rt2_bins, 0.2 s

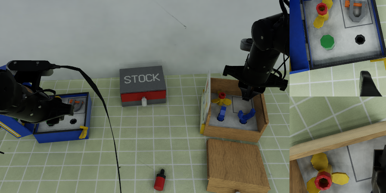R 465 -221 94, 16 -9 -98, -44 -90 1, 9. L 368 264 151, 47 -4 -88, -9 -100 0, 32. Camera 24 42 581, 67 2 -74, -1 -100 -4

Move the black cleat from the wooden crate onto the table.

0 127 132 138 122 123 137 243 128 128 128 128 128 128 176
